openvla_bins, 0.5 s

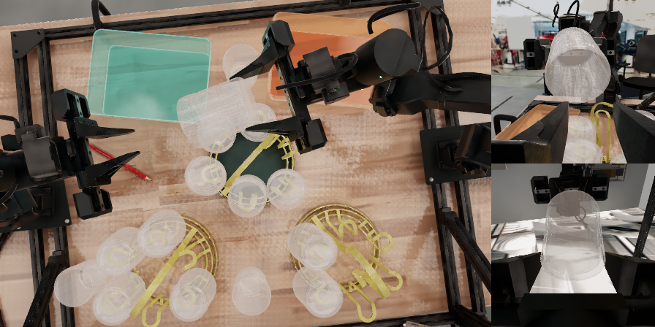R -1 -86 489, -94 30 -17, 31 95 -4, 70. L -171 -30 509, 97 -24 -7, 24 97 -1, 29. Camera 799, 1 -4 -100

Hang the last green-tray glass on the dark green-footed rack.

142 122 124 143 163 127 182 111 168 139 124 86 138 95
